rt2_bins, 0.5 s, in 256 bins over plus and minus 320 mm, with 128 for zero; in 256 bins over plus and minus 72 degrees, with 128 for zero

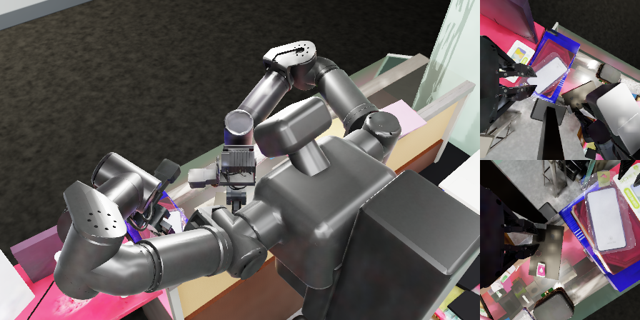R 221 33 53, 0 0 -100, 76 -64 0, 24. L 266 246 122, 8 -22 -97, -94 -34 0, 21. Camera -377 522 1153, 52 -43 -74, -64 -77 0

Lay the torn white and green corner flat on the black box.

0 128 128 129 128 128 128 194 128 128 128 128 128 128 202
